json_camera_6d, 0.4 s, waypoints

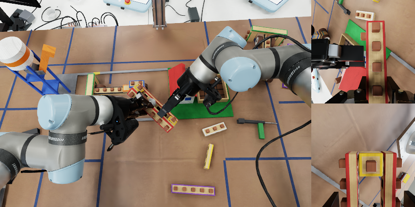R 26 27 691, -59 65 48, -35 32 -88, 87. L -28 17 669, 62 0 78, -60 65 47, 31. Camera 828, -5 -41 -91
{"right": {"position": [0.026, 0.027, 0.691], "rotation": [0.726, 0.687, -0.038, -0.351, 0.323, -0.879], "gripper": 0.087}, "left": {"position": [-0.028, 0.017, 0.669], "rotation": [0.507, 0.760, -0.408, -0.596, 0.650, 0.470], "gripper": 0.031}}

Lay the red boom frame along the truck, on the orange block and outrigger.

{"right": {"position": [0.025, 0.028, 0.692], "rotation": [0.725, 0.688, -0.037, -0.351, 0.322, -0.879], "gripper": 0.083}, "left": {"position": [-0.028, 0.017, 0.668], "rotation": [0.507, 0.759, -0.408, -0.597, 0.651, 0.470], "gripper": 0.000}}
